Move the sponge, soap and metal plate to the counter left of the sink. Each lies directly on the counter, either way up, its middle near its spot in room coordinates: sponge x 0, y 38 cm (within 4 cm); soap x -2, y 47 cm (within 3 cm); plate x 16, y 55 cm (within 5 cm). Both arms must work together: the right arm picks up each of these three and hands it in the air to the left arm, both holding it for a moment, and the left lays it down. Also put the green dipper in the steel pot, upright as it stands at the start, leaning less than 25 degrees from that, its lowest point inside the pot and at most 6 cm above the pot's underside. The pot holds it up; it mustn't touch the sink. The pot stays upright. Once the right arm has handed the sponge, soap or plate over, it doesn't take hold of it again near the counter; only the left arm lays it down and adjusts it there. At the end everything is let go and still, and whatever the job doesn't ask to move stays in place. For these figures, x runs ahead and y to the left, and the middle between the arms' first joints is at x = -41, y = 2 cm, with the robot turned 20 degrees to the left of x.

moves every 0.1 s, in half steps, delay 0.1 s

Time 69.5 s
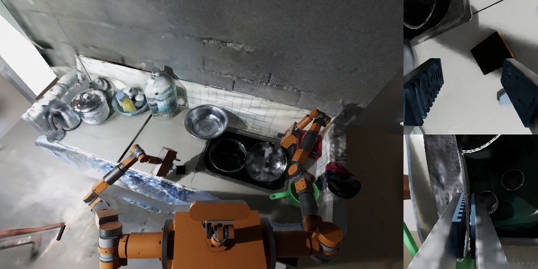C556 R600785419451586483551543574003e608755366 L461805402550580533454557432052e362766334

R380476488474540513497 L548478480529526469500
R374494485474542513497 L548480480528526470500
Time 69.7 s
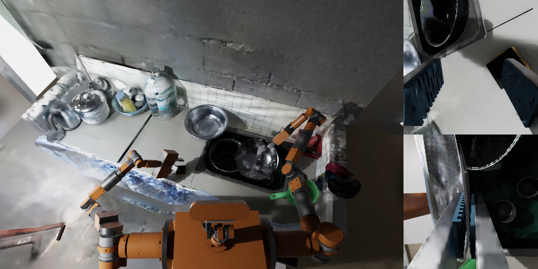C556 R587782417445582483560553561003e599756365 L467801400563569536456570444052e360770328

R375500484474542513497 L548478480529526472500
R374504483474540513497 L549476479529524472500
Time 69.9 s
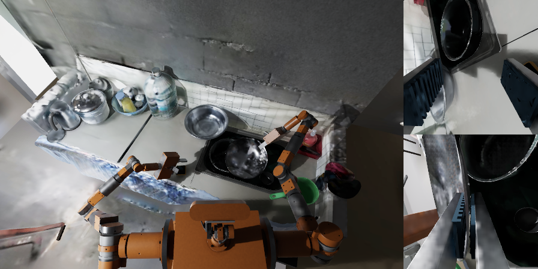C556 R574783415438577485566561544003e588758363 L473798398574556536459581458052e358773323

R374504483474542513497 L548478480528524470500
R377504483476542514497 L545480482526524472500
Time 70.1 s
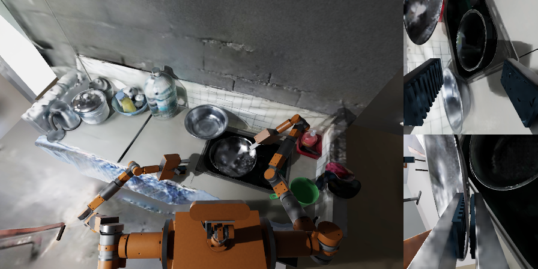C556 R561783414433573489569568527003e577760359 L478794396583543535466589472052e360776318

R404504485480530511497e426516462 L533486487519518479500
R429502488485522507497e450512469 L527488489514512486500
